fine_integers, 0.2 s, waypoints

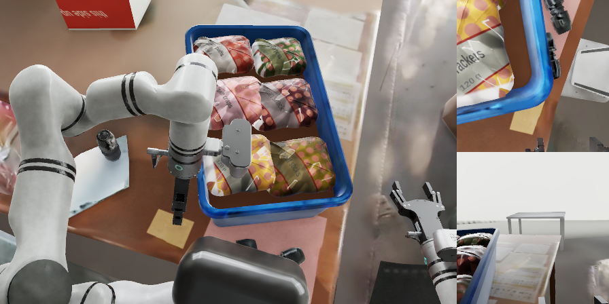R 420 -329 178, 93 25 -28, 25 -97 -3, 64. L 230 135 229, -19 7 -98, -96 -22 17, 61. Camera 1 -2 952, 45 9 -89, 27 -96 3
41969,-32866,17836,-23638,-2768,-17685,6420,23011,13484,22866,23824,-19240,-3054,6112

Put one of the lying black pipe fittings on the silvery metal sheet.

41969,-32866,17836,-23638,-2768,-17685,6420,19695,8371,21900,24500,-18995,-3346,6140
